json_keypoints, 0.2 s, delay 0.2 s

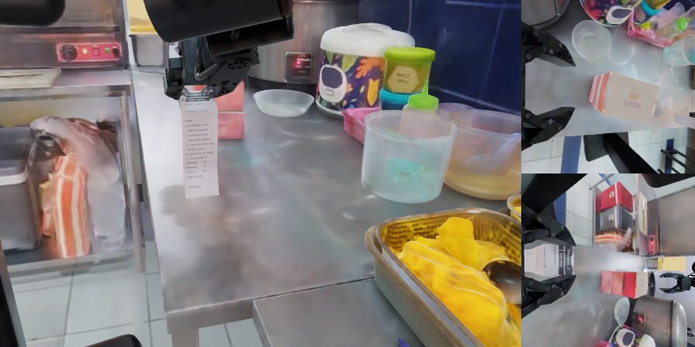R 190 -171 214, 12 84 -53, 99 -14 0, 55. L 426 409 264, -4 -47 -88, -100 9 0, 75. Camera -42 -861 399, 41 81 -41, 90 -44 3
{"right": {"points": [176.1, -272.4, 277.3, 153.4, -165.9, 214.5, 227.4, -176.6, 214.1]}, "left": {"points": [431.1, 465.0, 369.5, 379.1, 412.8, 263.6, 473.8, 404.6, 263.7]}}

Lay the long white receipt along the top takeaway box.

{"right": {"points": [187.7, -249.8, 287.3, 169.3, -142.5, 226.2, 237.5, -153.0, 226.3]}, "left": {"points": [431.2, 465.1, 369.6, 379.6, 412.9, 263.6, 473.4, 404.6, 263.9]}}
